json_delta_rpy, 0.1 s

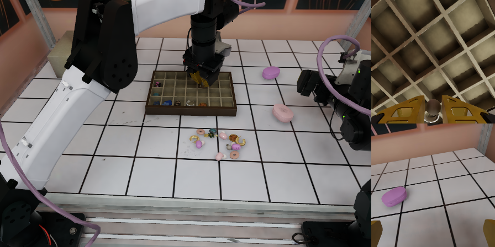R 362 -337 101, 97 -11 -22, -13 -98 -11, 93. L 398 -25 64, 10 -5 -99, -57 -82 -1, 11. Camera -151 4 468, 69 3 -72, 3 -100 -1

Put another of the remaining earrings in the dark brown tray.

{"left": {"position": {"x": -0.6, "y": 0.8, "z": -3.5}, "rotation": {"roll": 0.1, "pitch": 0.3, "yaw": 0.0}, "grip": 0.09}}
